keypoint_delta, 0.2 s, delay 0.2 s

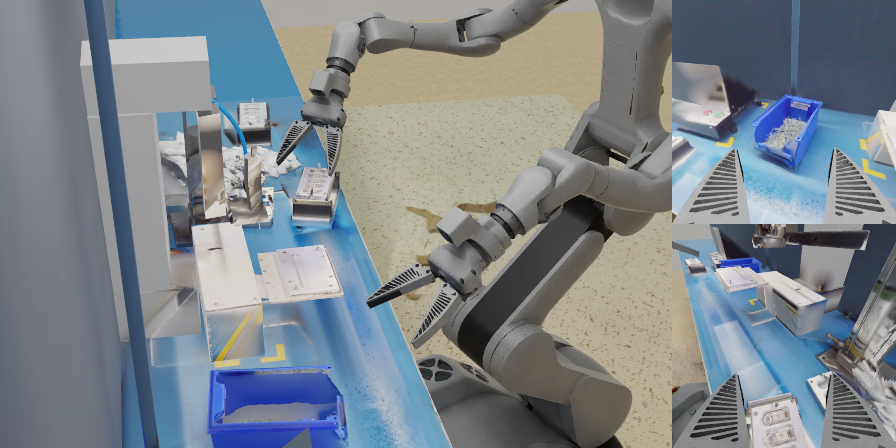R -71 1001 1906, -30 61 -73, -93 -3 36, 115. L 97 957 1268, -75 46 -48, -53 1 85, 119. Base. Camera 1143, 0 52 86, 100 0 0

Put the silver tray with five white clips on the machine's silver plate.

R508512573548506520526513476 L500500500 B500500500
